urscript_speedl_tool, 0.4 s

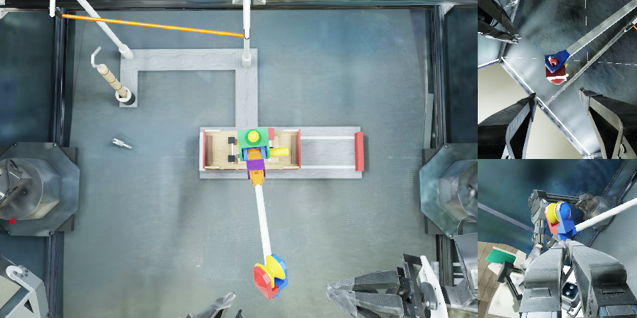R 106 462 -119, -97 7 23, 19 82 55, 0. L -5 479 -151, 47 -34 82, -63 52 58, 44. Camera 857, -2 100 8, 100 2 0

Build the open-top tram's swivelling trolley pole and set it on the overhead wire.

speedl(in_tool([-0.015, -0.010, -0.019, 0.28, -0.23, -0.12]), a=5) # right
rq_move(255) # right
speedl(in_tool([-0.032, 0.013, 0.051, 0.17, 0.00, -0.01]), a=5) # left
rq_move(56) # left
